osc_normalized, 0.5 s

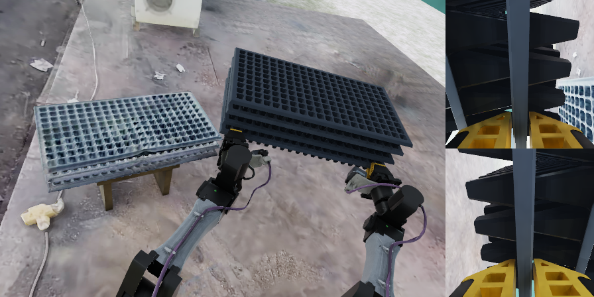R 349 -484 420, 96 -26 6, -6 -1 100, 9. L 466 -54 431, 96 -26 5, 5 1 -100, 9. Camera -130 225 978, 67 -29 -68, -19 -96 22

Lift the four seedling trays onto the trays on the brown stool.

[0.138, 0.317, 0.007, -0.002, 0.005, 0.110, 1.00, -0.042, 0.353, 0.011, 0.004, 0.003, 0.097, 1.00]
